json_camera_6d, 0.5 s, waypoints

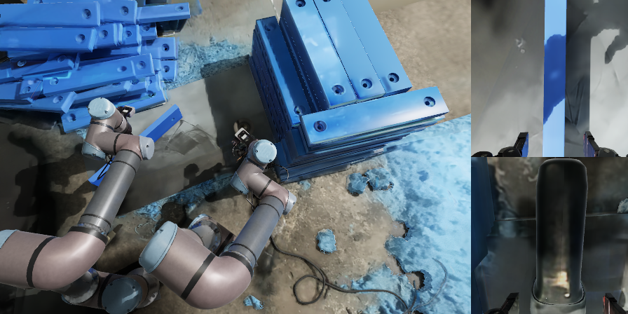R 65 -39 1223, -10 -8 99, -96 25 -8, 88. L -439 -71 1209, 0 28 96, -72 -67 19, 61. Camera 1265, 0 -29 -96
{"right": {"position": [0.065, -0.039, 1.223], "rotation": [0.244, 0.964, 0.103, -0.964, 0.253, -0.080], "gripper": 0.088}, "left": {"position": [-0.439, -0.071, 1.209], "rotation": [-0.697, 0.688, -0.201, -0.717, -0.669, 0.195], "gripper": 0.061}}

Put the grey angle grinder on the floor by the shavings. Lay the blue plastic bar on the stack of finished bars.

{"right": {"position": [0.062, -0.034, 1.284], "rotation": [0.249, 0.963, 0.103, -0.963, 0.257, -0.082], "gripper": 0.088}, "left": {"position": [-0.438, -0.058, 1.252], "rotation": [-0.697, 0.688, -0.202, -0.717, -0.669, 0.195], "gripper": 0.058}}
